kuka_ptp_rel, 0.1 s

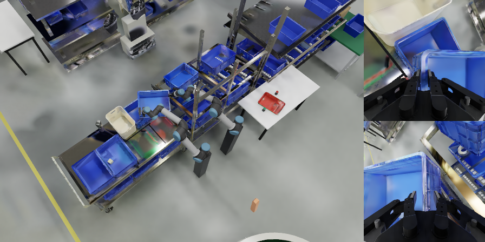R joints -155 -40 35 -120 -93 64, 798 210 877, 54 20 -82, -48 -72 -50, 39. L joints -166 -43 40 -114 -96 -44, 847 629 851, 46 2 -89, 75 -54 38, 14. Camera -705 1328 3835, 34 -30 -89, -65 -76 1

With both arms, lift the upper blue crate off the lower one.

R: PTP_REL {A1 -0.04, A2 0.68, A3 -0.67, A4 -0.01, A5 0.03, A6 -0.04}
R: GRIP(38.7)
L: GRIP(0.5)
